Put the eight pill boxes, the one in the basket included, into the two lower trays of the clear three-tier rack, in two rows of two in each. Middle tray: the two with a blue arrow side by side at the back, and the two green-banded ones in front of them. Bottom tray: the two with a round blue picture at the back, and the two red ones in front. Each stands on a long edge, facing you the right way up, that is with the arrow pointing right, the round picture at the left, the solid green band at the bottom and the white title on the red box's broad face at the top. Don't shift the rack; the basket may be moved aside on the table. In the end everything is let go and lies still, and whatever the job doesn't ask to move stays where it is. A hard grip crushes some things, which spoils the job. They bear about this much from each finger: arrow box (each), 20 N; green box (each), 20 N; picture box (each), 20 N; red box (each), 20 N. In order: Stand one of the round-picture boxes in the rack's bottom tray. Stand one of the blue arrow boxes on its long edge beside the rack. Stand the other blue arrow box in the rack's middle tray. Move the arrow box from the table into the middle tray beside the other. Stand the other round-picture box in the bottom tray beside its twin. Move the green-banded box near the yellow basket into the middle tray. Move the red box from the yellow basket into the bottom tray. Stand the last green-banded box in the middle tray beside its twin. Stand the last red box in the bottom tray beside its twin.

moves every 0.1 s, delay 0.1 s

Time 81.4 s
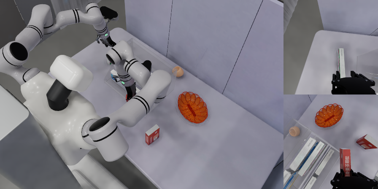C558 R491790424515599503482506402020e514708382 L459802510511596524584504445041e402713468

R489512515504518503500
R491514517504517503500
R494516518505516503500e490515501
R496516517504515503500e490513501
R497513511502511503500
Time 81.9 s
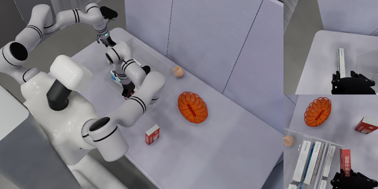C558 R488797432512599506452512413020e509713384 L459802510511596524584504445041e402713468

R498511510502508502500
R498510509502506501500
R499509507502505501500
R499507505501504501500
R500507504501503501500
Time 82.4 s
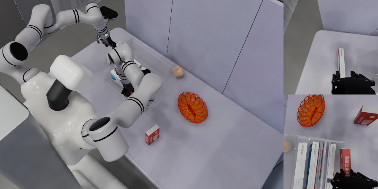C558 R488802436511599508440513421020e506715385 L459802510511596524584504445041e402713468

R499506504501503501500
R499506504501503501500
R499506504501503500500e498496503
R499505504501503501500e499495503
R500501503
